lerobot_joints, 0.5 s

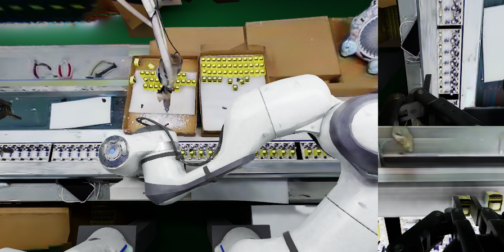R joints -37 68 78 -143 -85 115 102, 268 109 -10, 0 0 -100, 0 100 0, 17. L joints -23 -39 51 -148 33 118 94, 338 433 201, 0 0 -100, 100 0 0, 88. Camera 191 -54 762, 29 1 -96, 0 -100 -1
{"right_j1.pos": -36.9, "right_j2.pos": 67.9, "right_j3.pos": 78.4, "right_j4.pos": -143.0, "right_j5.pos": -85.1, "right_j6.pos": 114.8, "right_j7.pos": 102.0, "right_grip.pos": 20, "left_j1.pos": -23.0, "left_j2.pos": -38.6, "left_j3.pos": 51.0, "left_j4.pos": -148.2, "left_j5.pos": 32.7, "left_j6.pos": 117.7, "left_j7.pos": 93.7, "left_grip.pos": 100}

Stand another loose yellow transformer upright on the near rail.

{"right_j1.pos": -37.1, "right_j2.pos": 67.9, "right_j3.pos": 78.6, "right_j4.pos": -143.3, "right_j5.pos": -85.1, "right_j6.pos": 114.6, "right_j7.pos": 101.6, "right_grip.pos": 0, "left_j1.pos": -23.0, "left_j2.pos": -38.6, "left_j3.pos": 51.0, "left_j4.pos": -148.2, "left_j5.pos": 32.7, "left_j6.pos": 117.7, "left_j7.pos": 93.7, "left_grip.pos": 100}
